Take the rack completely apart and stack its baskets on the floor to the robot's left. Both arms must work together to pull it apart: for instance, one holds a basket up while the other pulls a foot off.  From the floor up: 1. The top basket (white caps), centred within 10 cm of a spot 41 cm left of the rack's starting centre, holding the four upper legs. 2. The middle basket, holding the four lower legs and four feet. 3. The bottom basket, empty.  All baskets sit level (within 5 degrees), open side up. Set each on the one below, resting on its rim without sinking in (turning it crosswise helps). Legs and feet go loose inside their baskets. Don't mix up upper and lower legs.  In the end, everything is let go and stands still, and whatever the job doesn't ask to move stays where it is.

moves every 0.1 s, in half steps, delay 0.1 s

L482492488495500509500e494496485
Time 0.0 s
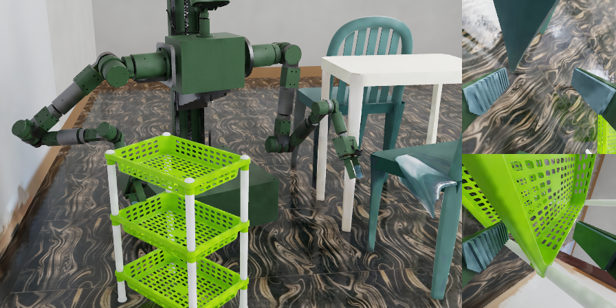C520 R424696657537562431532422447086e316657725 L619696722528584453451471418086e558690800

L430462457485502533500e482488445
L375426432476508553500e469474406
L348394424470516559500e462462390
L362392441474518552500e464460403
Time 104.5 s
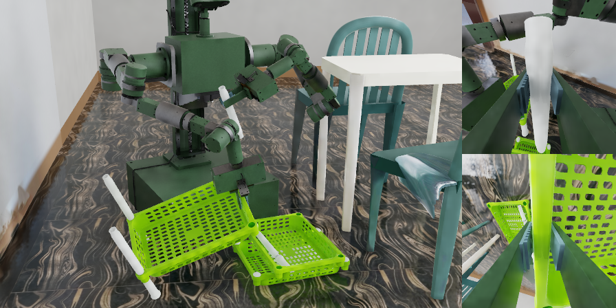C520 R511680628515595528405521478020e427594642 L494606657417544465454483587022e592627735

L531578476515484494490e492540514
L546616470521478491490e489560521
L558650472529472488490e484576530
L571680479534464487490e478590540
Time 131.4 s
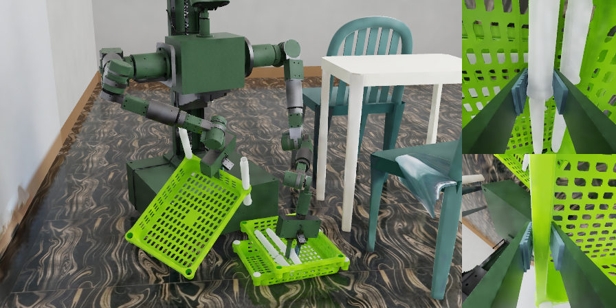C520 R489679689498582557447547430019e413591638 L555758680483598494407482467028e573674766

hold
hold
hold
L500500500500500500515
L501500498500500500515
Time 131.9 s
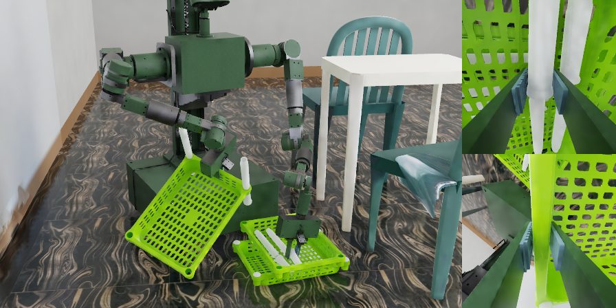C520 R489679689498582557446547430019e413591638 L555758680483598494407482467032e573674766

L500500500500500500509
hold
hold
hold
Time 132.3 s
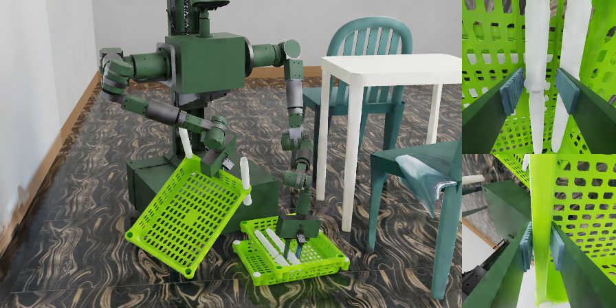C520 R489679689498582557446547430019e413591638 L555757680483598494407482467042e573674766

L498454499499502502500
L496406495496504503500
L491396484489510508518
L486402476483514514518
L481422472479516518505
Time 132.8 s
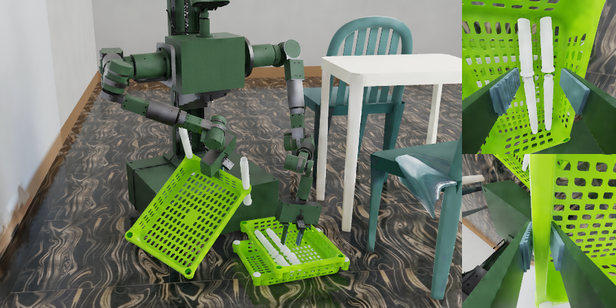C520 R489679689498582557446547430019e413591638 L552737677477596488407474475060e577674768

L478434470476520519500
L478440470476520519500
L476442469476520519500
L477440467475520521500
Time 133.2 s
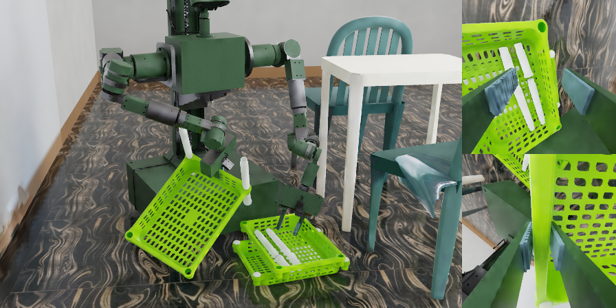C520 R489679689498582557446547430019e413591638 L547724670460589477409458496060e580674769

L479440468475518521500
L478440470478518520500
L476440469478520520500
L477438467475520521500
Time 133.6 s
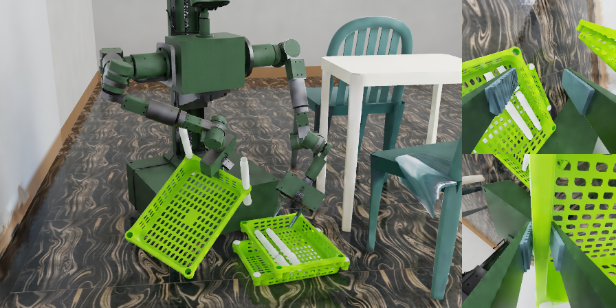C520 R489679689498582557446547430019e413591638 L543712664445578469417447515060e582672768

L478438470475520521500
L478440470476518519500
L477438467476518519500
L474436468475520521500
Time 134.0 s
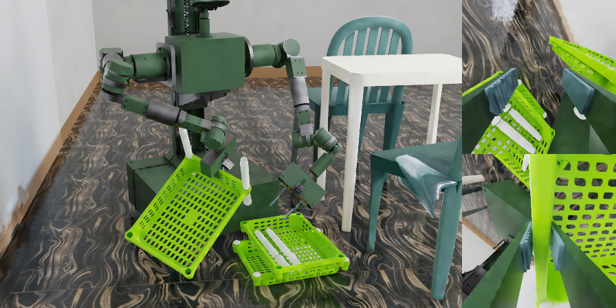C520 R489679689498582557446547430019e413591638 L538698656428560466431440540060e583668763

L473436470477520522500
L462424477478518520500
L453414486479518518500
L445410497482516516500
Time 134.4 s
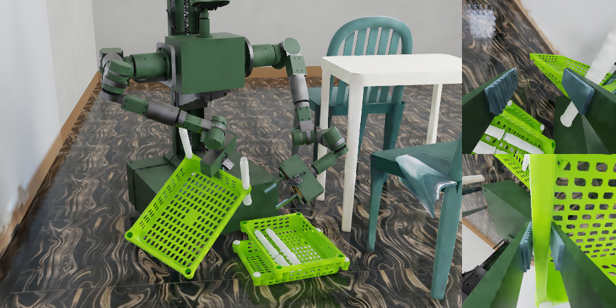C520 R489679689498582557446547430019e413591638 L530681651415542468447440560060e581664757

L440406506487512511500
L437410511488510509500
L436412513488510509500
L464452508493506505500
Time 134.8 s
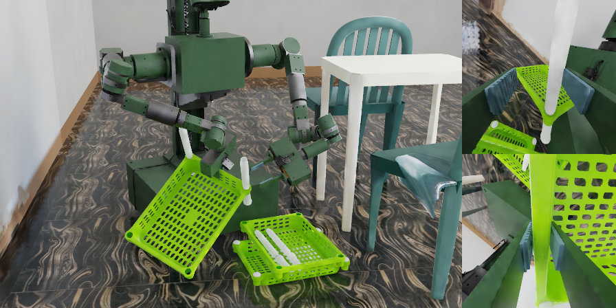C520 R489679689498582557446547430019e413591638 L517662653410532471457442569060e577662753

L492488502
hold
hold
hold
L491498491500498500485
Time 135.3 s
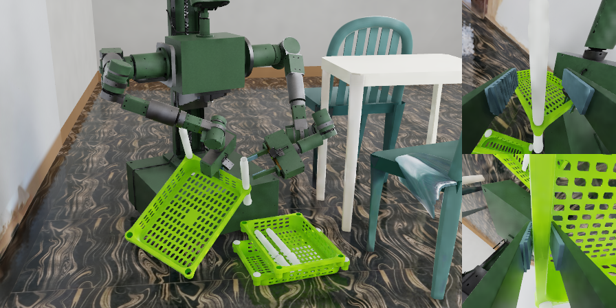C520 R489679689498582557446547430019e413591638 L515660653409531472459442571060e575661752

L484496484499498502485
L480492482499500502494
L486494488
L486494488e511490492
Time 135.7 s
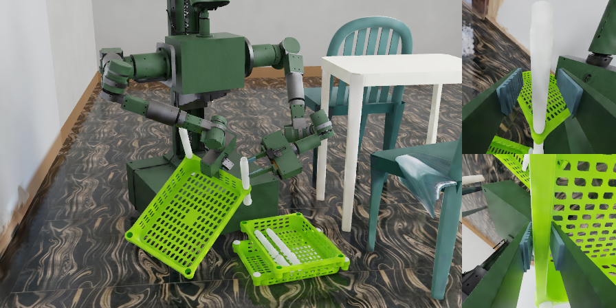C520 R489679689498582557446547430019e413591638 L512659650409530471459442570045e574660751

L482494483e512488491
L480494482500498500500
L486496488
L495498497499500502460
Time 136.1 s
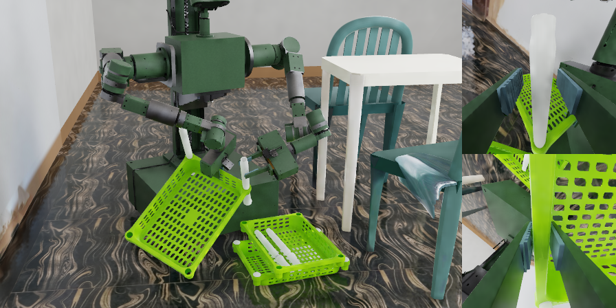C520 R489679689498582557446547430019e413591638 L508658647409530471458442570045e574658749

L500500500500500500460e509498500
L500500500500500500470e511498501
L500500500500500500478
L500498500500500500478
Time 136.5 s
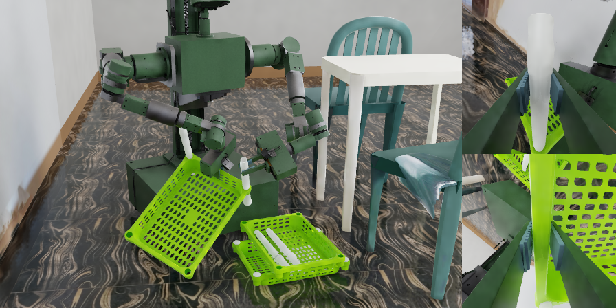C520 R489679689498582557446547430019e413591638 L508658647409530471458443571022e575657748

L500500500500500500478
L508488481513490500490
L516476466524482502490
L516474466517474493490
L514478469510468482490
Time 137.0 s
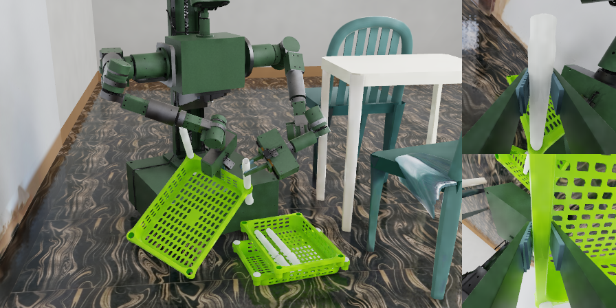C520 R491678687501583556446547430019e413590638 L510657644414538466449438560024e576656747

R495502502 L514482471504466480490e525498504
R496500503 L511482476502468480490e523498503
R495500504 L513482475498468478490
L510488482495472475478
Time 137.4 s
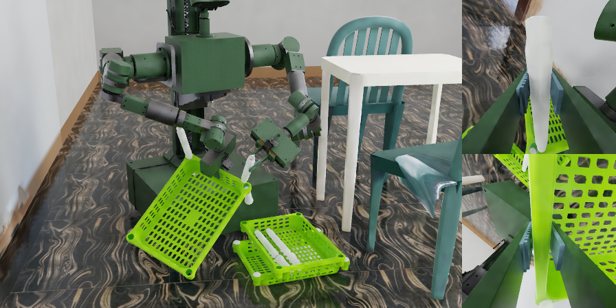C520 R489679689498582557446547430019e413591637 L513651637432549446427447543022e578655747

L506488481496472473478
L507484479495472475478
L525462521505482482490e524474486
L545442559512492491490e551464489
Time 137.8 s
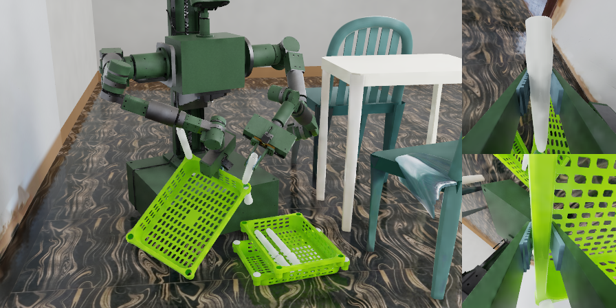C520 R489679689498582557446547430019e413591637 L515647637452560436413459527022e577653745

L532462538506496494490
L507490508
hold
hold
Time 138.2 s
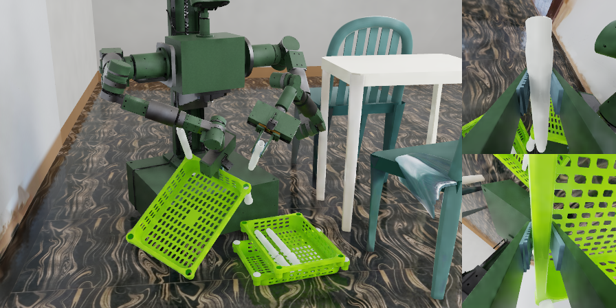C520 R489679689498582557446547430019e413591637 L520642641455563436411461524022e582651745

hold
L514530503505498498490e501510507
L551610514520488493490e494544531
L592708543537474486490e486582563
L620784590553468481490e478608595
L625812643563468477490e471612616
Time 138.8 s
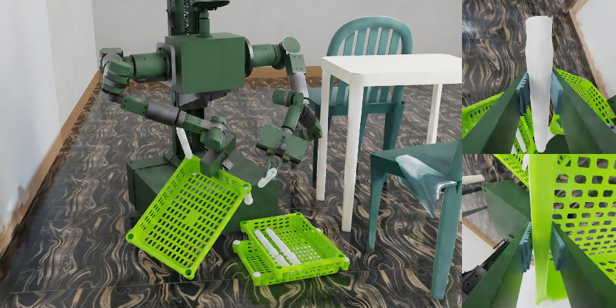C520 R489679689498582557446547430019e413591637 L537681651471581449406466500022e579663755

L567680598537482486490e481564572
L558666620538484484490e479556573
L575712680553478479490e469568604
L563696694552482480490e470562605
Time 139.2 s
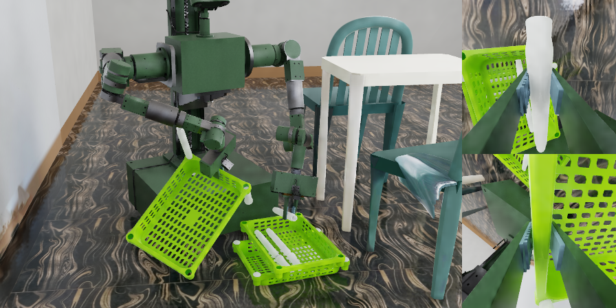C520 R489679689498582557446547430019e413591637 L555728683491597480404486476022e574678773

L533612627532492488490e480536566
L511542551514498496490e491512525
L501508510
hold
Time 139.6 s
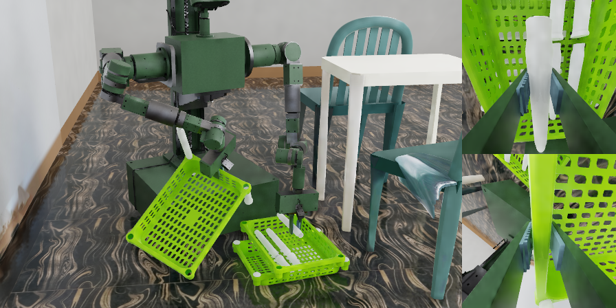C520 R489679689498582557446547430019e413591637 L559742699496600493405494470022e571685784

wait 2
L502520501501498498490e496500500
L506566506509494496490e487500495
L508596514515494494490e481498489
L506578515512496495490e485500494
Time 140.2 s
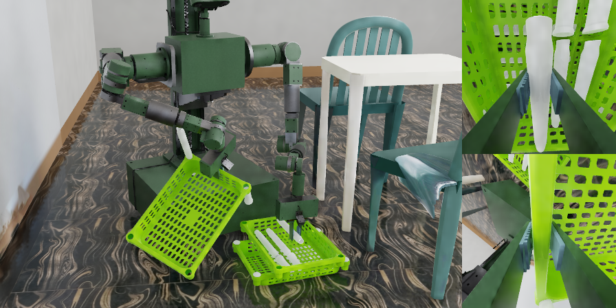C520 R489679689498582557446547430019e413591637 L560751700498600497405498468022e570685784

L502532508e494500499
L500506500
hold
hold
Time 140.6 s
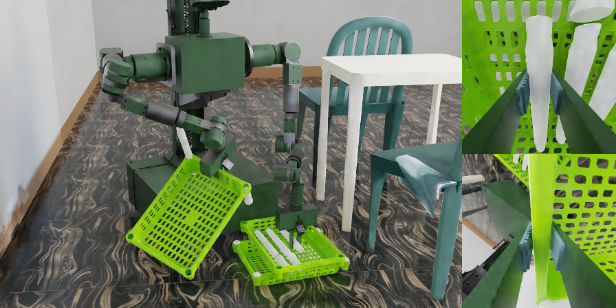C520 R489679689498582557446547430019e413591637 L561758701500600501406500467022e568684783

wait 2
L501498498500500500520
L500500500500500500520
L500500500500500500513
hold
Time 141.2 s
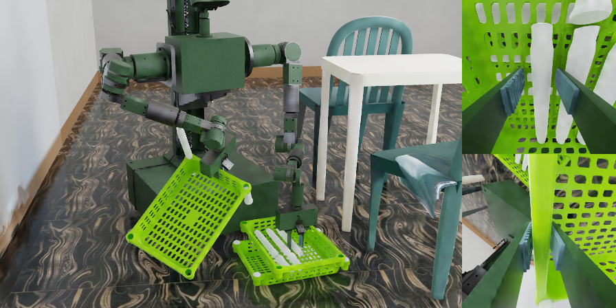C520 R489679689498582557446547430019e413591637 L561758701500600501406500467041e568684783

hold
hold
L497454501497500501500
L496410500496502503500
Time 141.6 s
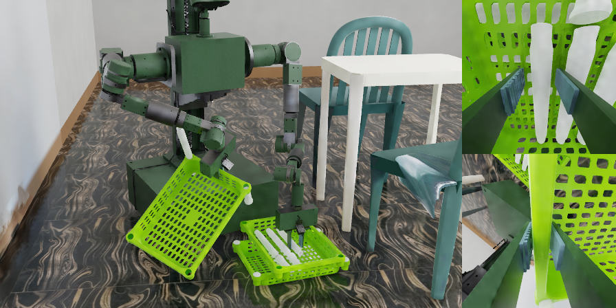C520 R489679689498582557446547430019e413591637 L560754701500600500406500467041e568685784

L482408495487510507518
L470416493479516509518
L462438495477518513505
L457456495474520515500
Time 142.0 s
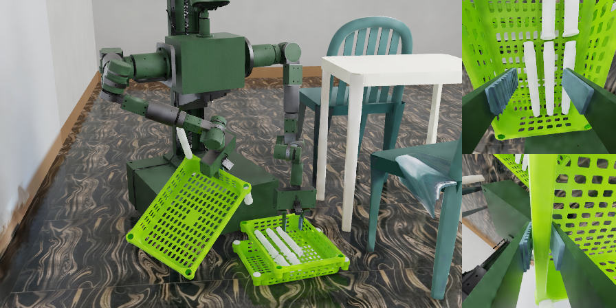C520 R489679689498582557446547430019e413591637 L555736699492599487403490477059e569686788

L457462495474520515500
L457464495474520513500
L459466496474520513500
L459466496476520514500
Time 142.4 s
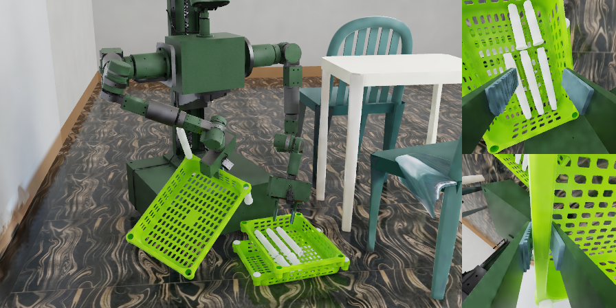C520 R489679689498582557446547430019e413591637 L546728698478593470403476496059e571689796

L459464496474520513500
L459464496474518513500
L456464497474520515500
L457462495474520513500
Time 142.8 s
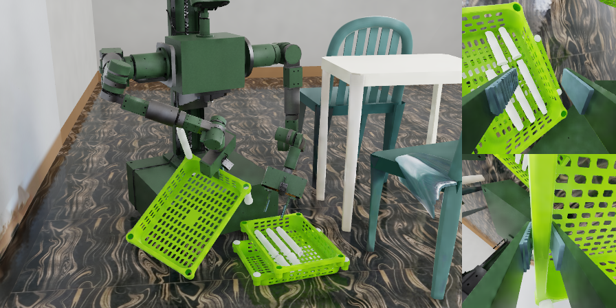C520 R489679689498582557446547430019e413591637 L536720696463582457407467517059e573690804

L458462498476520514500
L459464496476520514500
L459464496474520513500
L458464498474520515500
